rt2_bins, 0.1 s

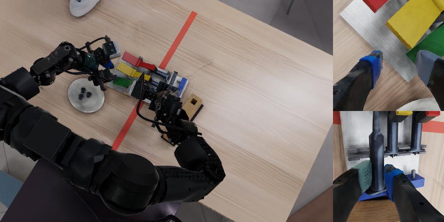R 296 -56 71, 35 32 -88, 92 6 39, 13. L 297 110 38, 33 -44 -84, -65 -75 14, 33. Camera -54 -264 1370, 23 13 -96, 48 -88 0

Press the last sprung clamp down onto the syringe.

0 127 134 126 128 129 128 255 128 128 128 128 128 128 161
